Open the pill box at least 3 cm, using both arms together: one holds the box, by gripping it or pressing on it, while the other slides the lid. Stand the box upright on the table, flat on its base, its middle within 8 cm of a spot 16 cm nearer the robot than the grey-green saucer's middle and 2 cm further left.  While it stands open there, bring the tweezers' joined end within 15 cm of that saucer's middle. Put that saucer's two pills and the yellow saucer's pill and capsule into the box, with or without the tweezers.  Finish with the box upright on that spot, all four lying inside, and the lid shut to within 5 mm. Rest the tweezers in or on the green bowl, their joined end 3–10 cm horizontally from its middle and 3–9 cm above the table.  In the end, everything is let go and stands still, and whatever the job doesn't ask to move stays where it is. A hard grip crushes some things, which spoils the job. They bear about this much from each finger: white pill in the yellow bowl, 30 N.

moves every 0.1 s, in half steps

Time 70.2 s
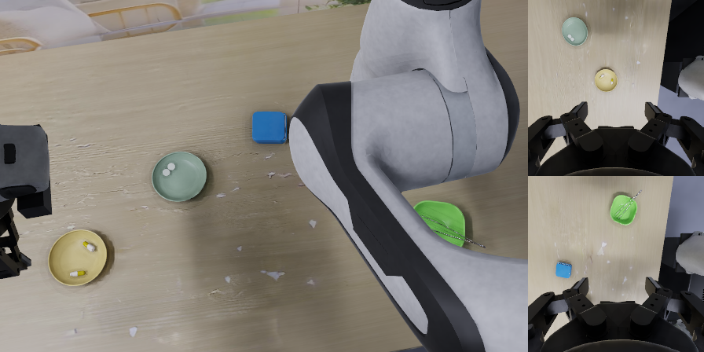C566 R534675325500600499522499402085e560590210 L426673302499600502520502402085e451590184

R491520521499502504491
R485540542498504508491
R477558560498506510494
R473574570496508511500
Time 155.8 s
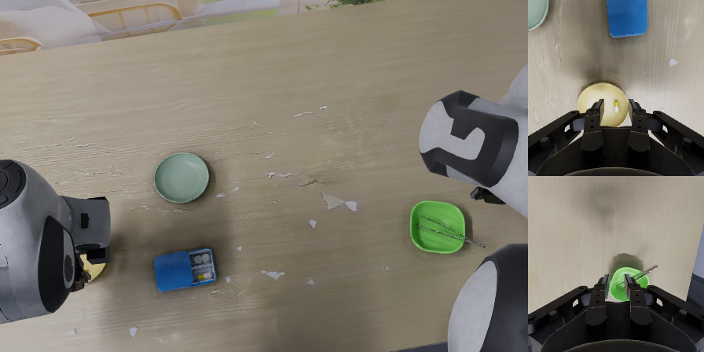C566 R586718336500600500522500402024e554583250 L427735308501600501512501401037e439584236

L470528514
L470528516
L470526514
L470526514
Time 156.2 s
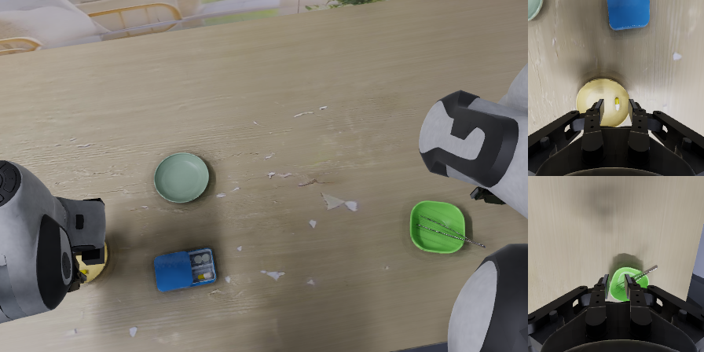C566 R586718336500600500522500402024e554583250 L425737308501600500511500401037e439585240

L475522513
L481518514
L485514513
L485512513
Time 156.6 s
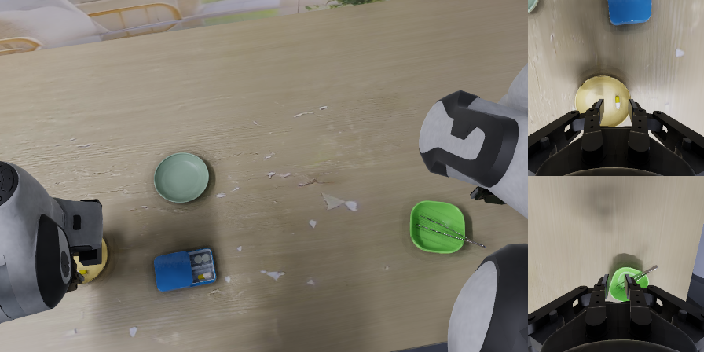C566 R586718336500600500522500402024e554583250 L424738308501600500511500401037e439586242

L487512514
L487512514
L488510510
L492510507
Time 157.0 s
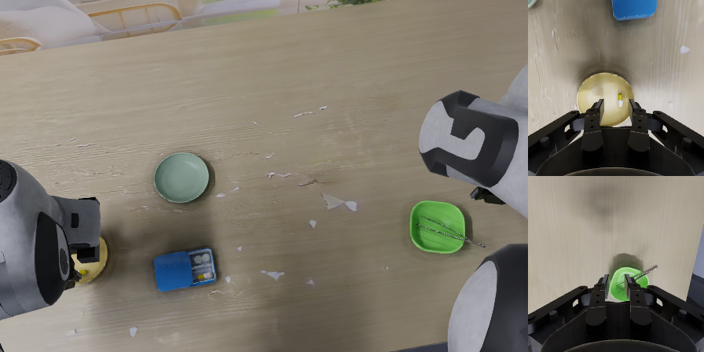C566 R586718336500600500522500402024e554583250 L422739310500600500512500401037e439586243

L497506503
hold
L504498501
L504496501
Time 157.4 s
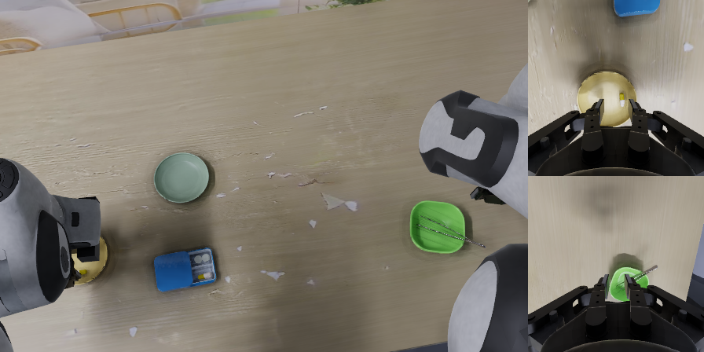C566 R586718336500600500522500402024e554583250 L422740310500600500511500401037e439587245

L502496498
L502496498
L500496498
L502496498
L502496498
L502496498
L502496498
L504502499500496500500
L506508499500492500500
L506510499500492500500
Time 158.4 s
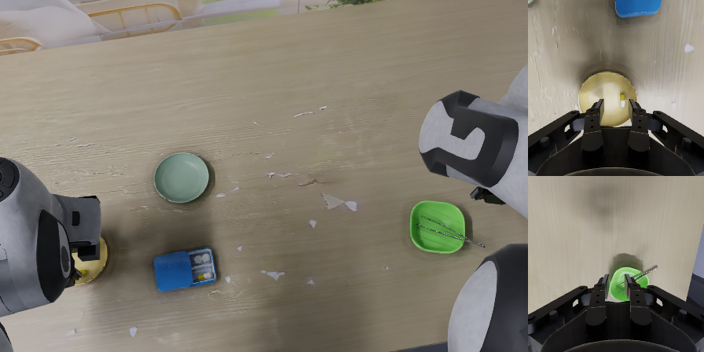C566 R586718336500600500522500402024e554583250 L422740310500600500512500401037e439587245

L506516499500492500500
L504520499
L502524498
L502528498
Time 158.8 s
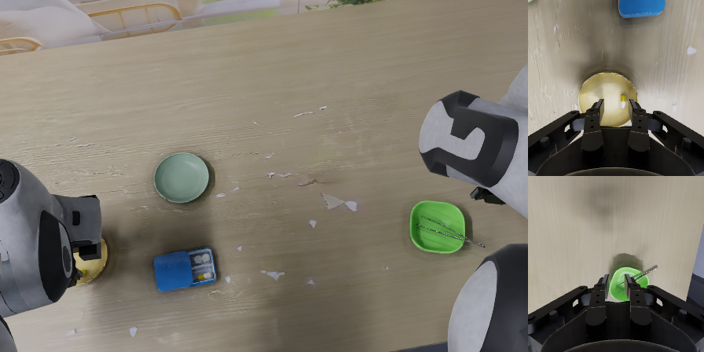C566 R586718336500600500522500402024e554583250 L422741310500600501515501401037e439587246

L504524499
L504520499
L504516499
L504514501
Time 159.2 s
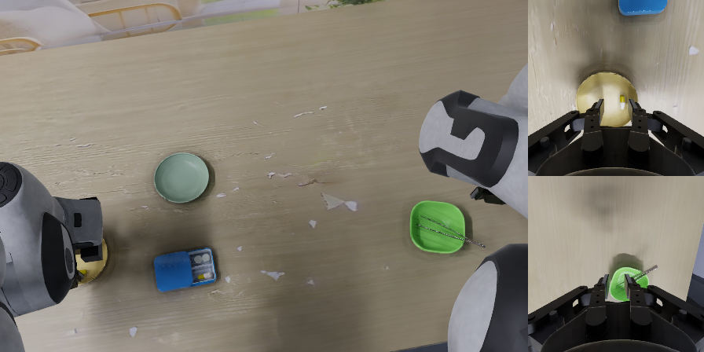C566 R586718336500600500522500402024e554583250 L422742310500600500516500401037e440587248

L504512501
L504512501
L504510501
L500508500
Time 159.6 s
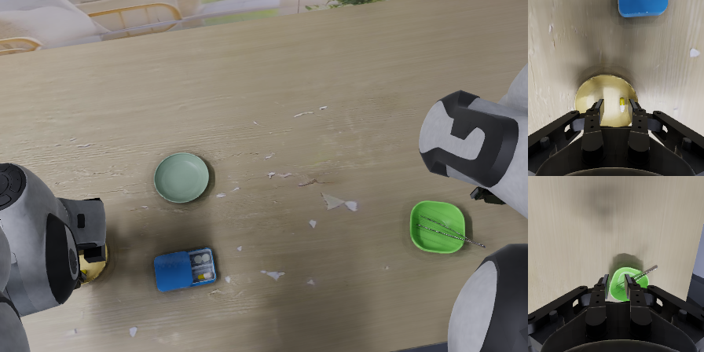C566 R586718336500600500522500402024e554583250 L423743310500600500516500401037e440588249

L498504502
L496502501
L495500503
L495498503
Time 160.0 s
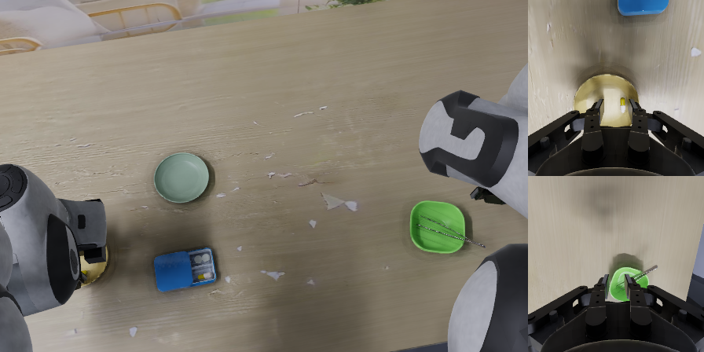C566 R586718336500600500522500402024e554583250 L422744310500600500515500401037e440588249

hold
hold
hold
hold
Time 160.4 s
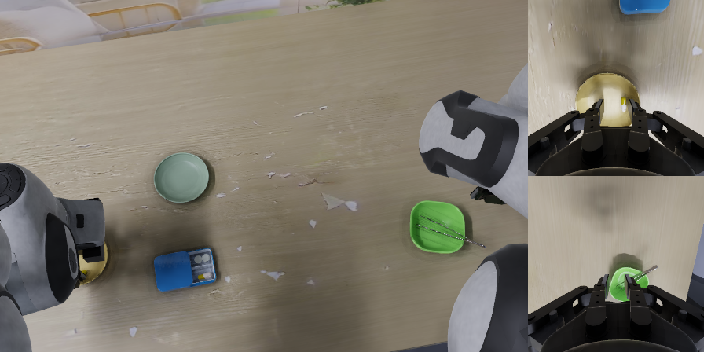C566 R586718336500600500522500402024e554583250 L422744310500600500515500401037e440588249

hold
L502500498498502500479
L502502498498500500479
L502506498498500500483
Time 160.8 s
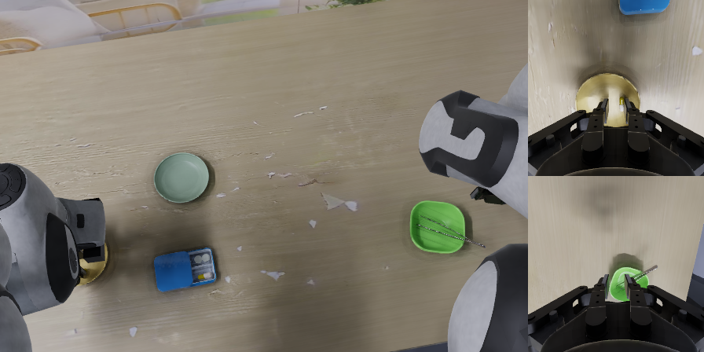C566 R586718336500600500522500402024e554583250 L422744310500600500515500401020e440588250

L500510498498500500492
L500508500
L500506500
hold
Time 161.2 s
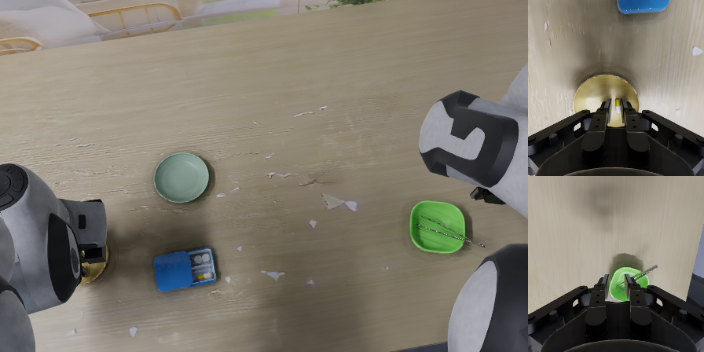C566 R586718336500600500522500402024e554583250 L423745310500600499515499401016e440589251

hold
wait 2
L498500502502500500493
L500500502502500500493
L500500502502500500495
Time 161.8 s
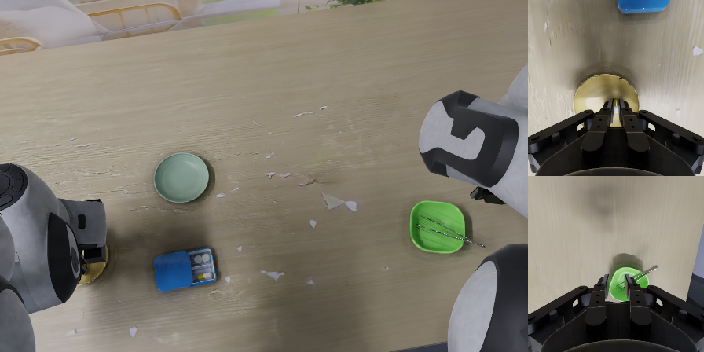C566 R586718336500600500522500402024e554583250 L422745310500600499515499401009e440589251

hold
hold
hold
hold
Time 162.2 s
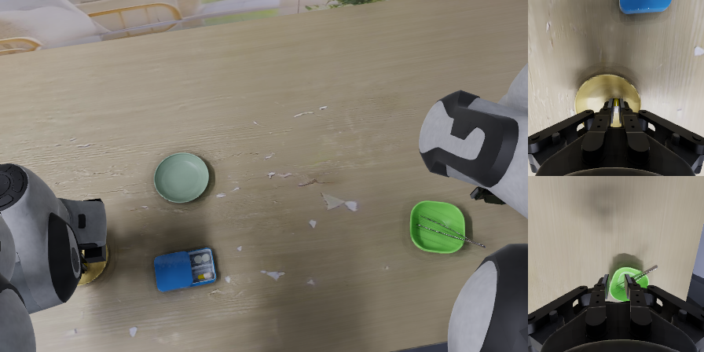C566 R586718336500600500522500402024e554583250 L422745311500600500515500401008e440589251

hold
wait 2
L501464496
L501430496
L501430496
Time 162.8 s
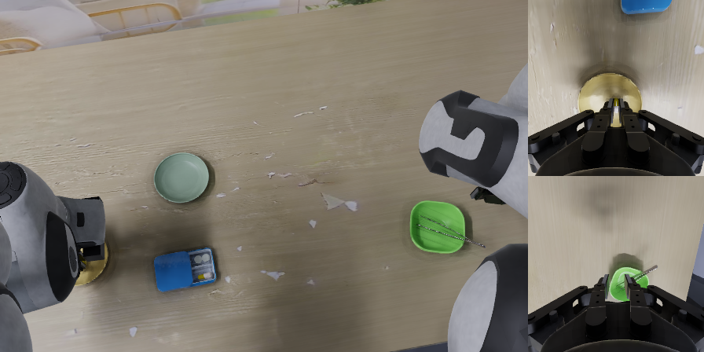C566 R586718336500600500522500402024e554583250 L422742312499600501514501401008e440588249

L504440493
L505460487
L506478481
L507488479494498499500
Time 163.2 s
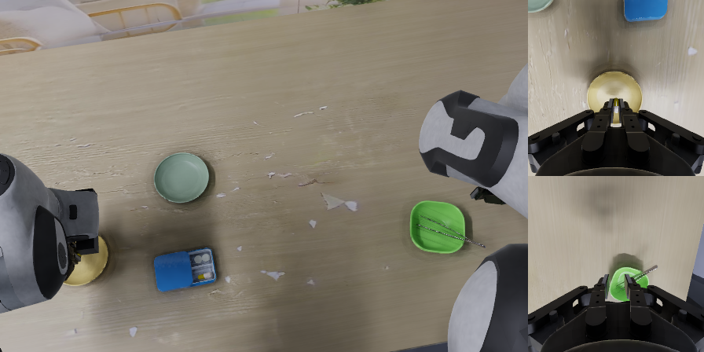C566 R586718336500600500522500402024e554583250 L422737312500600502514502401008e439586243

L506490481494498499500
L505490487
L504490493
L503492497
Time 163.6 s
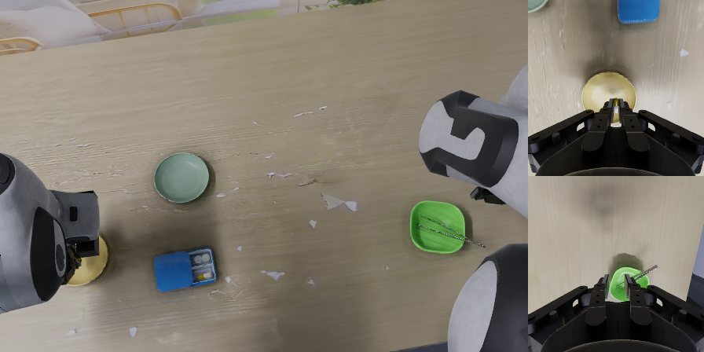C566 R586718336500600500522500402024e554583250 L422736310500600500515500401008e439585241

L500496498
hold
hold
hold
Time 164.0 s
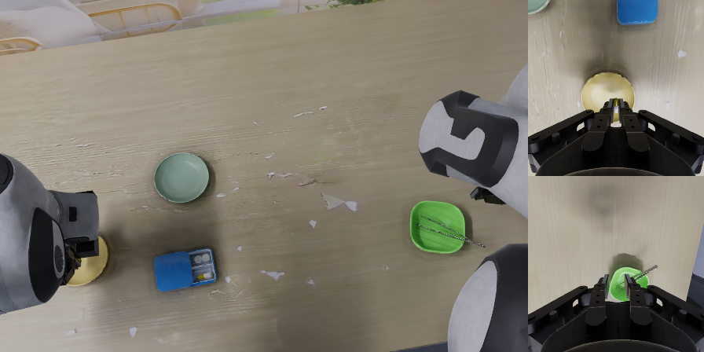C566 R586718336500600500522500402024e554583250 L423736310501600500515500401008e439585239

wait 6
L528498502
L557492500500498502500
L584488500
L603488498500496500500
L608488494
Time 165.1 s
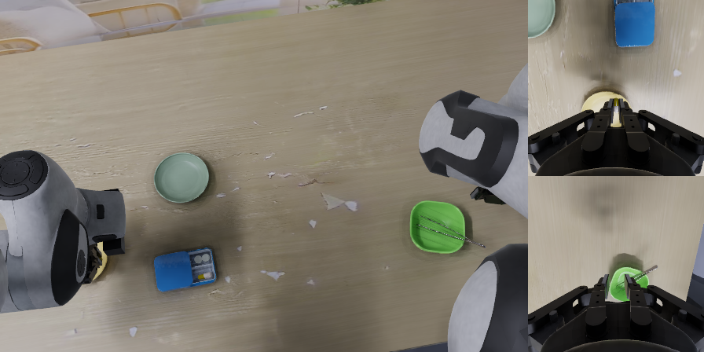C566 R586718336500600500522500402024e554583250 L433735311500600500516500401008e441585239

L606488492500494498500
L602490491500494500500
L602490491500492500500
L602492491500492500500
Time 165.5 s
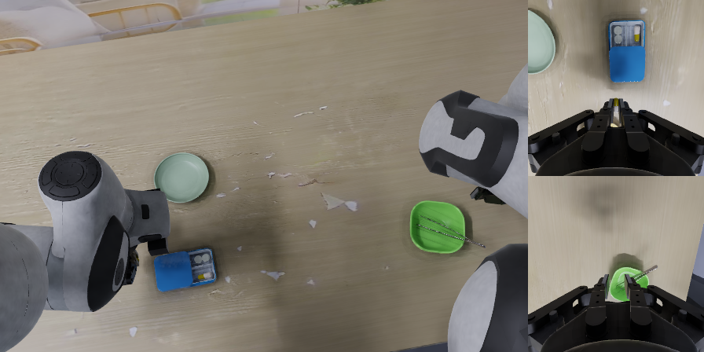C566 R586718336500600500522500402024e554583250 L448735310500600500518500402008e444584238

L571492493
L571492493
L575492496
L587492496500494498500
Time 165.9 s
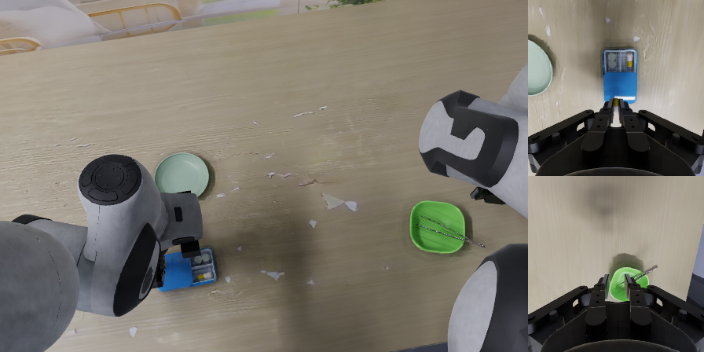C566 R586718336500600500522500402024e554583250 L459735309499600500520500402008e446584237

L572492499
L567502500
L557512502
L553518503
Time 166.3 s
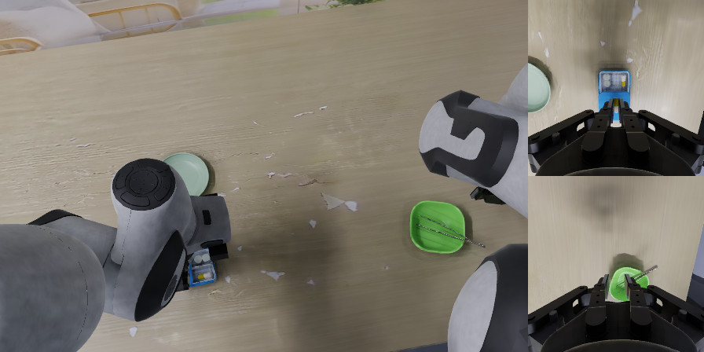C566 R586718336500600500522500402024e554583250 L468735308499600500520501402008e449585238

L550522505
L545524508
L539522508
L530522511
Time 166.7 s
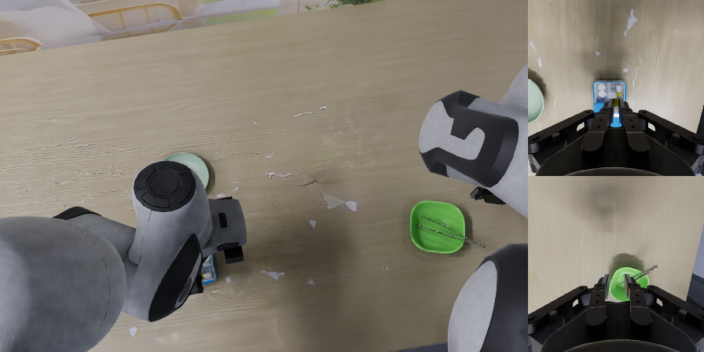C566 R586718336500600500522500402024e554583250 L473737307499600499520499402008e450585240

L522524513
L518526512
L516526512
L516526512
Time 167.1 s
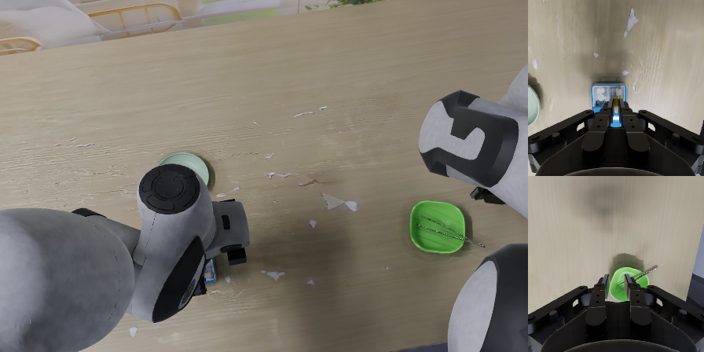C566 R586718336500600500522500402024e554583250 L473739307499600499520499402008e451586243

L516520512
L516514514
L516510514
L516508514
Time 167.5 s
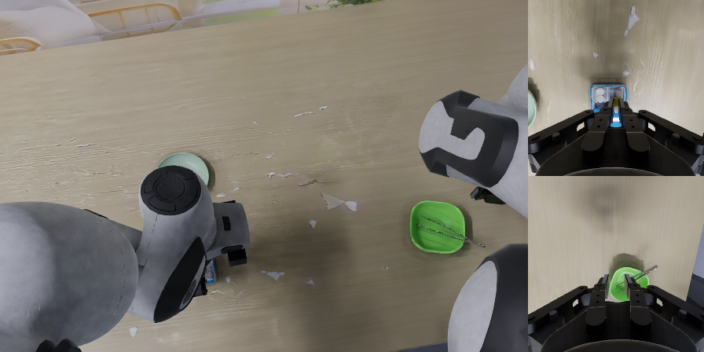C566 R586718336500600500522500402024e554583250 L473741307499600498521499402008e452587245

L514506511
L514506511
L512506509
L509504506
